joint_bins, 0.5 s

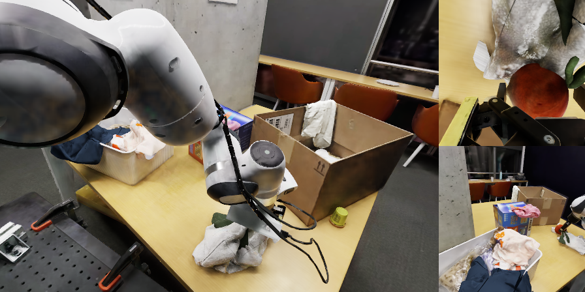R joints -33 60 10 -88 22 166 -57, 693 -291 50, 39 7 -92, -14 99 2, 82. Camera 172 -432 606, 74 44 -51, 54 -84 7

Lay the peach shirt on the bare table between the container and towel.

126 76 123 81 129 118 134 244
